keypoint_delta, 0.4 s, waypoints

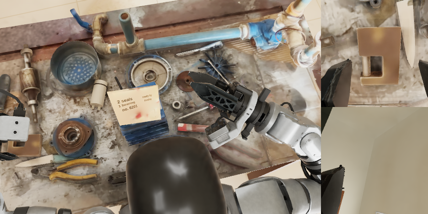R 60 495 224, -89 -23 40, -5 -81 -59, 79. L -327 708 167, 26 96 -1, 1 -2 -100, 64. Camera 768, 0 94 34, 100 0 0

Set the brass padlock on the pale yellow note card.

R500500500500504503500497497 L510530504499502498497501507
